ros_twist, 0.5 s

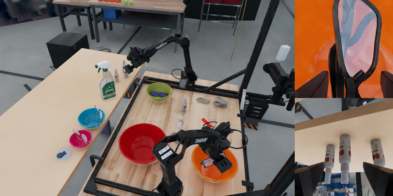R 466 -401 135, 67 -24 -71, 33 94 -1, 73. L -187 229 104, -27 -25 -93, -66 75 -1, 39. Camera -33 887 981, 21 -74 -64, -96 -27 0

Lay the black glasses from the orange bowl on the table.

right_twist: {linear: {x: 0.000, y: 0.000, z: 0.000}, angular: {x: 0.00, y: 0.00, z: 0.00}}
right_gripper: {position: 0.074}
left_twist: {linear: {x: 0.000, y: -0.002, z: 0.051}, angular: {x: 0.00, y: 0.00, z: 0.00}}
left_gripper: {position: 0.033}
